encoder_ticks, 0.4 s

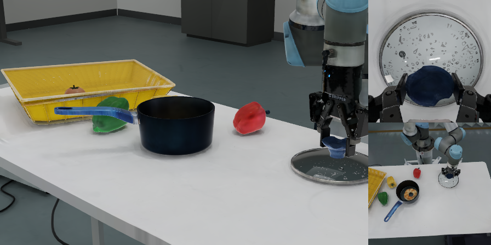R joints 161 -102 -121 -47 90 51, 278 405 45, 0 0 -100, 34 -94 0, 62. Camera 835 1411 479, -23 -92 -32, -97 24 -1
3882,891,669,1508,3075,2630,62

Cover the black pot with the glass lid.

3882,938,711,1418,3075,2631,22
